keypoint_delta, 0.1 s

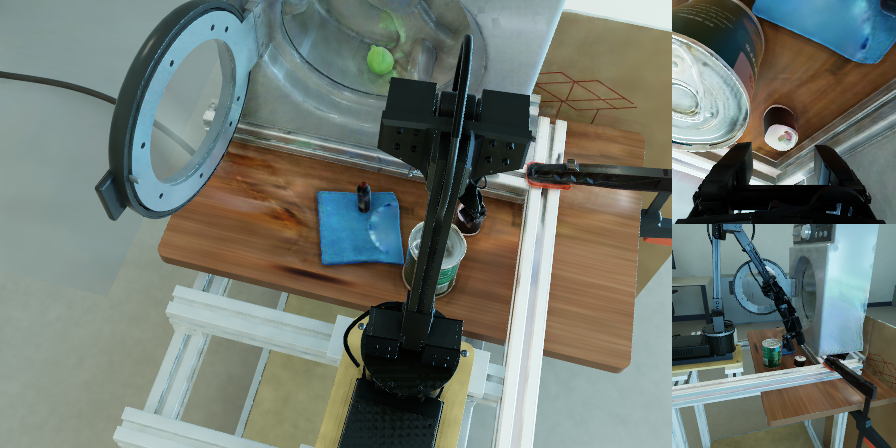R 165 789 513, 35 92 17, -44 0 90, 49. Camera 861, 1 86 51, 100 -1 0

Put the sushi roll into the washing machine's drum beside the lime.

R502505501502501496498500504
